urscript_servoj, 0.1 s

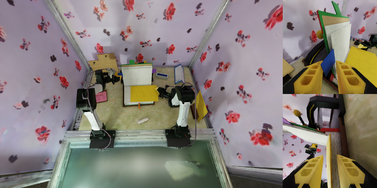R joints 2 126 35 81 -51 77, 398 -159 62, 58 80 -12, -1 -14 -99, 30. L joints 2 109 63 27 57 13, 480 181 189, 54 -82 -19, -82 -56 6, 27. Camera -167 -2 963, 50 -1 -86, -2 -100 0
servoj([0.0436, 2.2018, 0.6044, 1.4113, -0.8958, 1.3419]) # right
rq_move(172) # right
servoj([0.0350, 1.9098, 1.1028, 0.4660, 0.9899, 0.2211]) # left
rq_move(182) # left

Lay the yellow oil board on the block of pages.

servoj([0.0493, 2.1892, 0.5995, 1.4039, -0.8845, 1.3610]) # right
rq_move(204) # right
